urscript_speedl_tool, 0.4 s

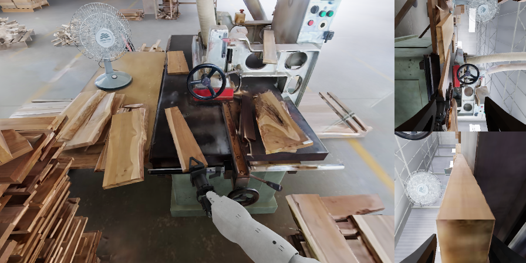R -22 714 569, -36 0 93, 1 100 0, 52. L -281 606 109, -13 0 99, 0 -100 0, 51. Base. Head -16 42. Camera 725, 0 67 74, 100 0 0

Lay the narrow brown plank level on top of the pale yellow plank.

speedl(in_tool([-0.002, -0.003, 0.023, 0.00, 0.00, 0.00]), a=5) # right
rq_move(222) # right
speedl(in_tool([0.000, 0.000, 0.000, 0.00, 0.00, 0.00]), a=5) # left
rq_move(108) # left
set_base([0.000, 0.000, 0.000])
set_head([0.00, 0.00])
